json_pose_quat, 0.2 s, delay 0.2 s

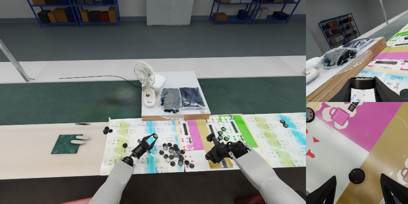R 553 -273 58, 36 30 -88, 60 -80 -3, 61. L 630 52 113, 69 -71 11, -64 -67 -37, 29. Base. Camera 158 62 900, 69 0 -72, 0 -100 0
{"right": {"position": [0.553, -0.273, 0.058], "rotation": [0.090, -0.921, -0.305, -0.225], "gripper": 0.061}, "left": {"position": [0.630, 0.052, 0.113], "rotation": [0.155, 0.553, -0.372, 0.729], "gripper": 0.029}, "base": [0.000, 0.000, 0.000]}

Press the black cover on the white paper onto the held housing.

{"right": {"position": [0.552, -0.275, 0.044], "rotation": [0.091, -0.921, -0.304, -0.224]}, "left": {"gripper": 0.021}}
